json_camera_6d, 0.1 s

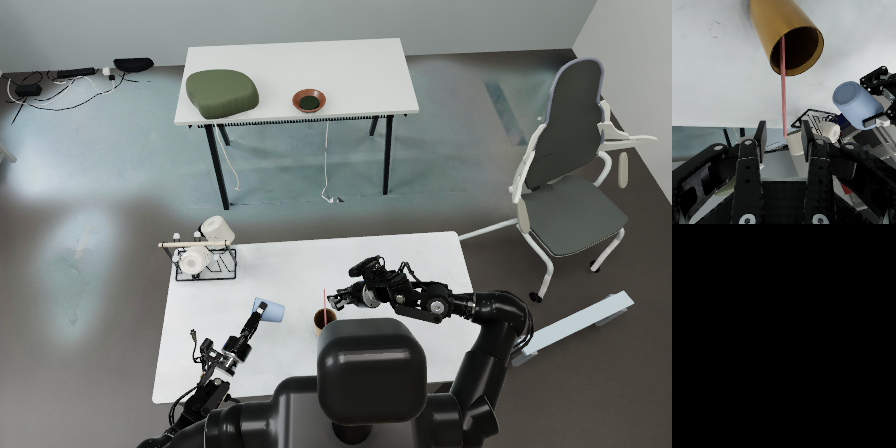R -2 209 1180, -60 17 78, -71 35 -62, 37. L -219 252 1215, 43 -73 52, 27 -45 -85, 66. Camera 1308, 0 -54 -84
{"right": {"position": [-0.002, 0.209, 1.180], "rotation": [0.375, 0.923, 0.089, -0.705, 0.346, -0.619], "gripper": 0.037}, "left": {"position": [-0.219, 0.252, 1.215], "rotation": [-0.860, -0.511, -0.005, 0.271, -0.448, -0.852], "gripper": 0.066}}

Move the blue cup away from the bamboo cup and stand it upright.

{"right": {"position": [-0.002, 0.209, 1.180], "rotation": [0.375, 0.922, 0.090, -0.705, 0.348, -0.618], "gripper": 0.036}, "left": {"position": [-0.232, 0.273, 1.224], "rotation": [-0.611, -0.717, -0.336, 0.656, -0.222, -0.721], "gripper": 0.025}}
